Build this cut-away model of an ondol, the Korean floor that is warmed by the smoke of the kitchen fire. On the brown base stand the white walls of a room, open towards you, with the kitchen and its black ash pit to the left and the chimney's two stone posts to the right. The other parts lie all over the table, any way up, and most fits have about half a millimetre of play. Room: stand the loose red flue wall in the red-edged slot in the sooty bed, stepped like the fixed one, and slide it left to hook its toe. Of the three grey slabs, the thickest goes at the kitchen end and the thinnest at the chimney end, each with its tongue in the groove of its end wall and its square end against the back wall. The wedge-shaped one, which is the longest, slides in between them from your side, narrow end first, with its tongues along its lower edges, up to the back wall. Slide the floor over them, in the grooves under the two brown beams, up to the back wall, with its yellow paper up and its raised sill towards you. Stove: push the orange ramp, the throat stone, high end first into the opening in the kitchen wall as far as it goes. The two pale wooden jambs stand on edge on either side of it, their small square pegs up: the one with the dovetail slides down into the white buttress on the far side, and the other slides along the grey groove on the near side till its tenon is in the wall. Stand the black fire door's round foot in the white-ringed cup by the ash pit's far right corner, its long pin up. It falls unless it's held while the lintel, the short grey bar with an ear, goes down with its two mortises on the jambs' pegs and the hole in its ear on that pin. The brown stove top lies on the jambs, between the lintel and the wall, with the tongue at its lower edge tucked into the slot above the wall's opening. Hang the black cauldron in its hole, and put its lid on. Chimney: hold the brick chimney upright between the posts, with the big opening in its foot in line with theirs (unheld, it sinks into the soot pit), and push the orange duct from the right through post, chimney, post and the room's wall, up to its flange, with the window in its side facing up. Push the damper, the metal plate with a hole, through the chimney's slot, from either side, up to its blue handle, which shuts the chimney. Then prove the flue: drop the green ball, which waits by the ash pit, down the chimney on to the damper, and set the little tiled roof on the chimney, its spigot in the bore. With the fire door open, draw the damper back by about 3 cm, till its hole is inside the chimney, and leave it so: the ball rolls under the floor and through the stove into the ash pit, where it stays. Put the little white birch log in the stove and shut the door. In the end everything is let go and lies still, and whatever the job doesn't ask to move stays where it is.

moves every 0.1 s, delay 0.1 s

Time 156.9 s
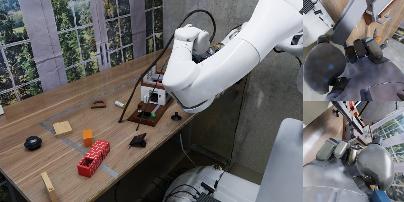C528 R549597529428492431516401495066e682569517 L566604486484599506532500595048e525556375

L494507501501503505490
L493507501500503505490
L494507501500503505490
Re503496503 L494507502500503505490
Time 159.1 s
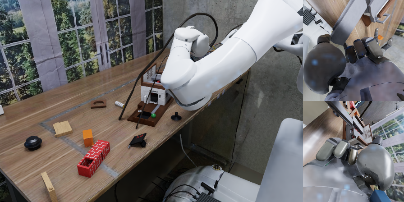C528 R549598529428492431516401495067e682568517 L561608487474596508539503592048e524556378

L491501504
L490501505
L490500505
L491500504
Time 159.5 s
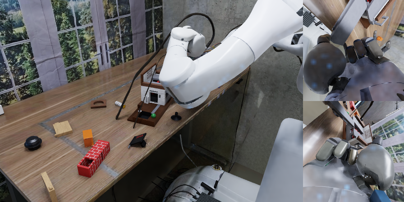C528 R549598529428492431516401495067e682568517 L558608488474596508539503592048e523555379

L493500504
L493500504
L493499504
L493500504
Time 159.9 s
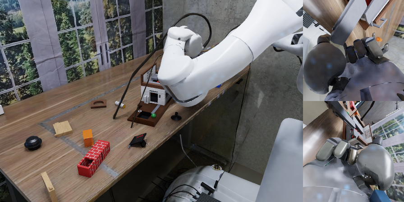C528 R549598529428492431516401495067e682568517 L555609489474596508539503592048e522555380

L495499503
L497499502
hold
hold
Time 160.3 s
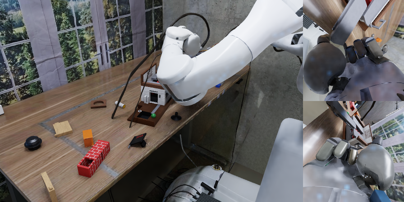C528 R549598529428492431516401495067e682568517 L554609490474596508539503592048e522554381

hold
L499501502
L498503502502499501490
L496503502
L496502501
L493501501
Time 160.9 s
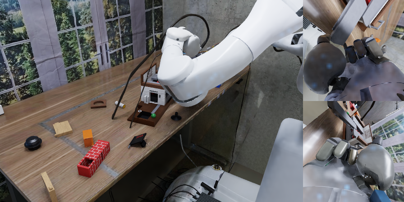C528 R549598529428492431516401495067e682568517 L553609491473596509539502592048e522555381

L492501502
L495501502
L497500501
hold
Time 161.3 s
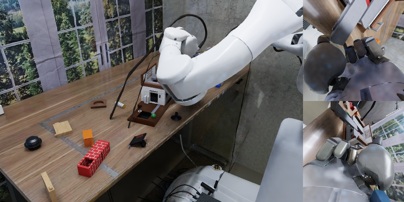C528 R549598529428492431516401495067e682568517 L551609491473596509538502592048e522554381

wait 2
L497500501
L494500503
L495500503
L495500503
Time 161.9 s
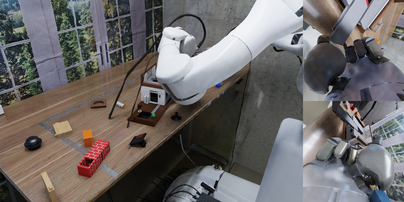C528 R549598529428492431516401495067e682568517 L550609492473596509538502592048e522554382

L494500503
L495500502
L494500502500500499490
L494499503
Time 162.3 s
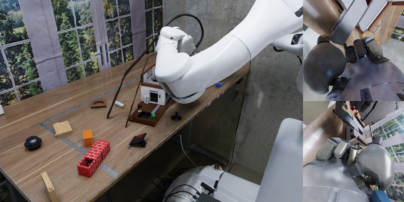C528 R549598529428492431516401495067e682568517 L548609493474596509539502592048e521553383

L494500502
L498500501
hold
hold
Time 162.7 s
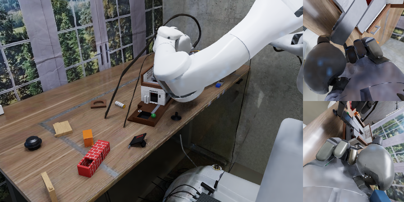C528 R549598529428492431516401495067e682568517 L546609493474596509538502592048e521553383

hold
L497500502
L493500504
L490500504
L490500504
L491500504
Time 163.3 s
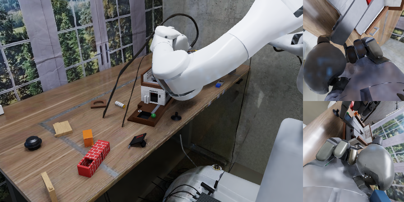C528 R549598529428492431516401495067e682568517 L543609495474596509539501592048e520552385

L491500504
L493500503
L494500503
L494500503
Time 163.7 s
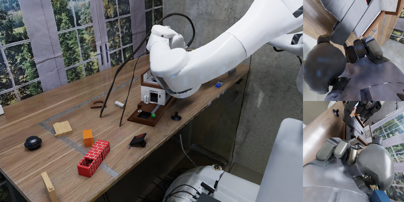C528 R549598529428492431516401495067e682568517 L540609496474596509538502592048e519552386

L494500503
L496500502
hold
hold
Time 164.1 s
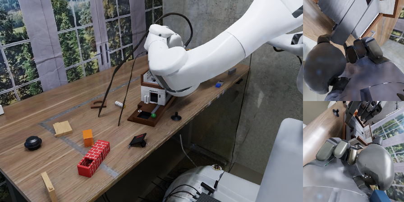C528 R549598529428492431516401495067e682568517 L539609497474596509538502592048e519551387

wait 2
L495501502
L489500505
L486500505
L487500505
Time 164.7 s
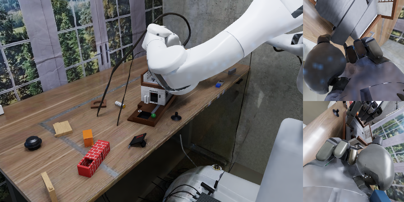C528 R549598529428492431516401495067e682568517 L536609498474596509539501592048e518551389

L490500504
L494500502
L494500502
L494500502
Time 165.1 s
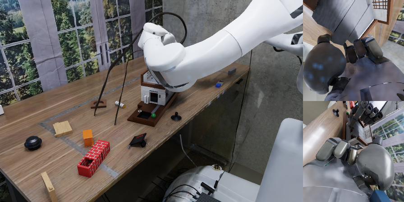C528 R549598529428492431516401495067e682568517 L533609499474596509539501592048e518550391

L492500503
L492500503
L494501503
L497501502
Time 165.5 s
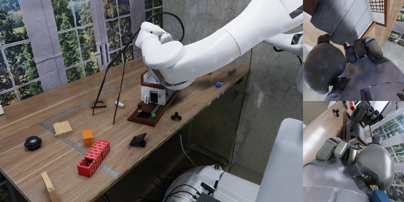C528 R549598529428492431516401495067e682568517 L531609500475596509539501592048e517549392

L497501501
L497501501
L497501501
L497501501
L497501501
L497501501
L497501501
L497501501
L497501501
L497501501
L497501501
L497501501
L498501501
L498501500
L498501500500500501520
L498501500500500501520
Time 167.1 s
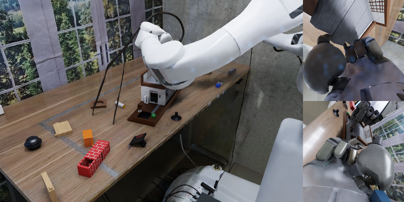C528 R549598529428492431516401495067e682568517 L531609500475596509539501592052e517549392

L499501500500499500512
hold
hold
L501501499
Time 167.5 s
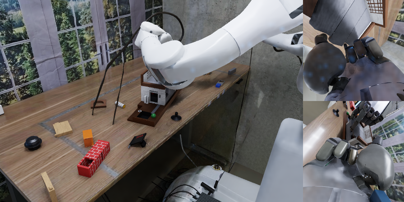C528 R549598529428492431516401495067e683567518 L531609500474596509539501592063e517549392

L501501499
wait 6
R507502513505500498500 L500498499
R514504526510501496500 L501496499
R517504534513501496500 L500495499
R510502521508500498500 L499497500
R510501521508500498500 L500494500
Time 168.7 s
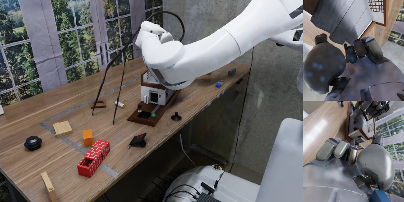C528 R554599539428505431511402481067e686563521 L531608500475596509539501592063e517549392

R514502527510500497500 L501491500
R517502534512501497500 L501488500
R511501522508501498500 L499492500
R511502521508500497494 L499490500
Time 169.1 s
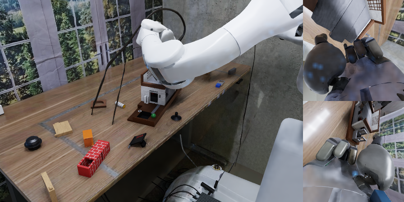C528 R559600550428517433507405468067e689558524 L532605500475596509539501592063e517548391

R514502527510500497494 L501487499
R516501534512501497500 L502484500
R512502522508501498500 L500489500
R512501522508500498493 L496485495500496500500
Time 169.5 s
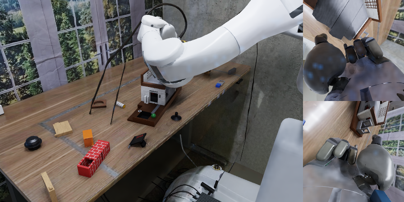C528 R565601560428529437503411455063e691553525 L534601499475596509539501592063e516546389

R515502527509500497493 L493480490500491498500
R517502534511501496500 L491477488501489498500
R512502522508500497500 L494486490501493499500
R512501522508500498492 L489491485501493498500
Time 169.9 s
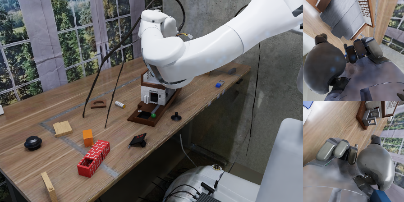C528 R570602571430541442499417444055e694549527 L531593495477597507527500596063e516544382

R515502527510500497492 L483492479500490497500
R518503533511501496500 L478492475500488498500
R512502521507500498500 L485495482500493499500
R512502522507500498493 L485497481500494498500
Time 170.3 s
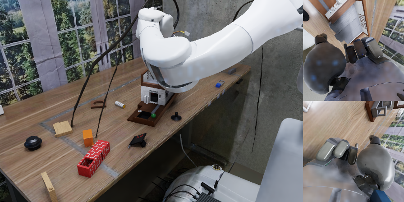C528 R576603582432551448495425434047e695545527 L524590487479598504515499599063e517541372

R515502527510500497493 L481496478501492497500
R517502533512501496500 L475497474501489498500
R511502521507500497500 L483498481500493499500
R512503522507500498493 L484499480500494499500
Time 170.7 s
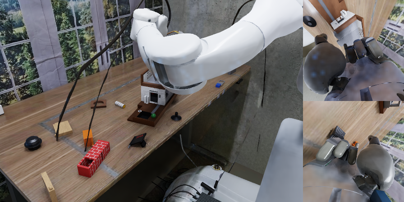C528 R581604592434560455491435425040e696543528 L517589479482598502503498600063e519537362

R514503528510500497493 L481498477500492498500
R518505532512501496500 L475499473500490498500
R512503521508500497500 L484500482500494498500
R512504521508500497494 L483501480500494498500
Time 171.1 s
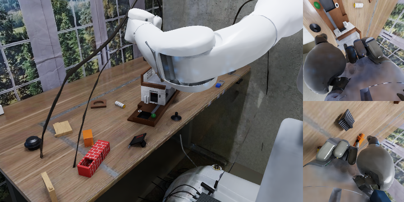C528 R587605603437569465489446416033e697541528 L510588471485599501493498600063e522531354

R514504527511500497494 L478500476500492498500
R517506532512501496500 L471500470500490498500
R516509529512501496500 L472500470500490498500e513485482
R514508528512500496500 L472501469499490498500e513487484
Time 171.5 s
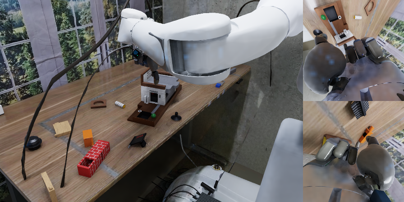C528 R593606615440577478486463408027e697541529 L501587461488599501482497598063e526524347

R514509527512500496500 L474501470500490497500
R512509526512500496500 L474501470500490497500
R510511522512500496500 L473501469499490498500
R509512521512500496500 L473501470499490498500
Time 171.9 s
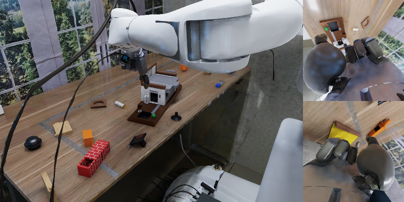C528 R599610625445583492484480403027e695541529 L490586450492600500468497595063e530519342

R505516516512500496500 L475501470500490497500
R502519512512500496500 L475501469500490497500e512513492
R499520507511500497500 L477501472500491497500e511522493
R499514503506500498500 L485500483501493498500
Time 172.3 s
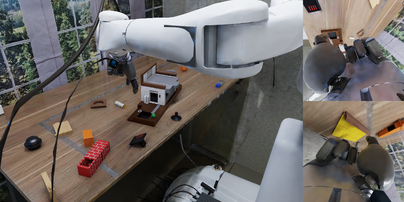C528 R601616632451587508482499402027e693544530 L481587439496600498456500590063e534521339

R498507499 L487497488502494499500
L487497487501495499500
L487498486500495498500e504522501
L490498489500496499500e504527502
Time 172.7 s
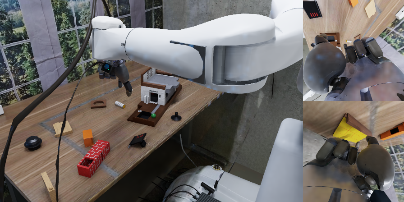C528 R601618631451587509483500402027e692545530 L476587433498600497450501587063e536527338

L491495496503497500500
L491495496502497500500
L492498494
L493499494500498500500e502517504
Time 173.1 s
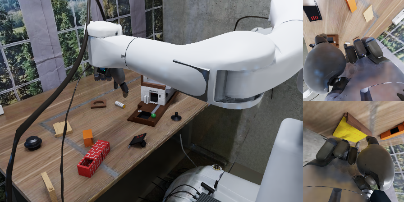C528 R600618632451587509483500402027e692545530 L474586431499600499447500585063e537533339

L494499493500498500500e502520505
L493496497502497500500
L494495498
L497498499
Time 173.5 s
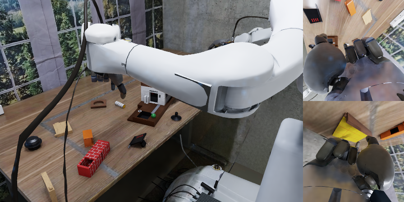C528 R600618631451587509483500402027e692546530 L472585429499600499445500583063e538537339

hold
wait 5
R499512499501500501500
R497525499
R495529497
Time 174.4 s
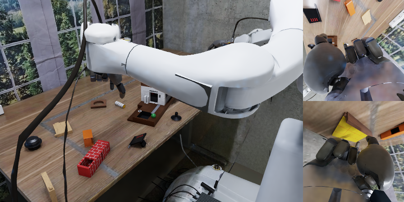C528 R600622631450586510483502402027e690548530 L472585429499600500444500583063e538537339

R492522499500500501500
R491513501
R493512501
R496506501500500500474
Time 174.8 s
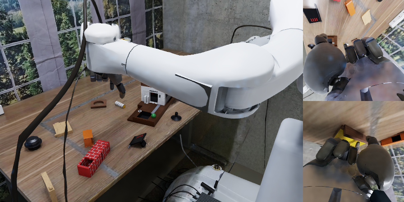C528 R597629631450586510483502401027e687553529 L472585429499600500444500583063e538537339

R498501501500500500474
R499500501500500500494
R500500500500500500494
R500500500500500500494
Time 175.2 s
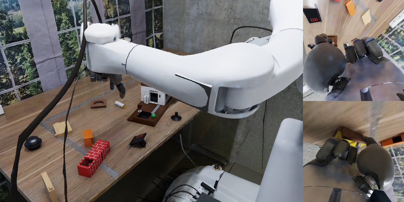C528 R597630632450586510483502402009e686553529 L472585429499600500444500583063e538537339

R500497500
R501494500
R502487500
R503481500
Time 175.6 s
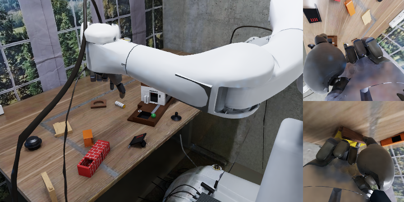C528 R597628631450586510483502402009e687552530 L472585429499600500444500583063e538537339

R503472500
R503467500
R502477500
R501491500
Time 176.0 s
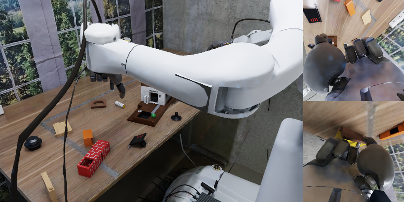C528 R598617632449586511483502402009e691547530 L472585429499600500444500583063e538537339

R502501499
hold
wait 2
R499488494500492500494
R497476488500484500494
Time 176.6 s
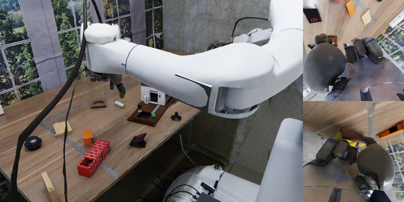C528 R597616630449586507487501401009e692544530 L472585429499600500444500583063e538537339

R496473482501482500494
R496478476501483499494
R498488481500489499494 Le500508504
R497489480500490499494e508499494 Le500510504
